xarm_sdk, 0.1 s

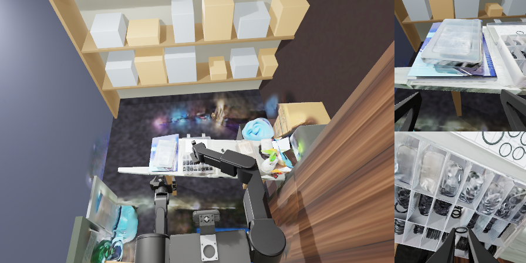R 533 -6 54, 0 -2 -100, 32 -95 2, 15. L 440 216 60, 92 -2 -39, -3 -100 -1, 99. Camera -86 23 1335, 55 -2 -83, -8 -100 -3
right.set_servo_cartesian([532.6, -6.5, 53.5, 178.8, 0.2, 18.6])
right.set_gripper_position(125)
left.set_servo_cartesian([439.9, 216.4, 60.2, -178.3, -67.2, -3.2])
left.set_gripper_position(842)

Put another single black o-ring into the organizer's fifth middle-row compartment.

right.set_servo_cartesian([530.5, -1.3, 56.6, 180.0, 0.0, 19.1])
right.set_gripper_position(83)
